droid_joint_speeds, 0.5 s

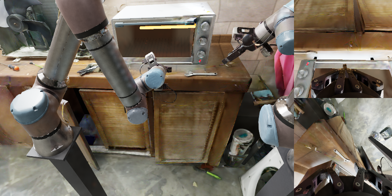R joints 82 -95 136 -148 -56 -60, 455 -252 148, 33 52 -79, -85 53 0, 69. L joints 14 -53 128 -192 -26 -59, 484 78 74, 93 2 -37, -2 100 -1, 0. Camera -355 -16 577, 74 17 -65, 16 -98 -7

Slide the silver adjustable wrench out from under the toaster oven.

done
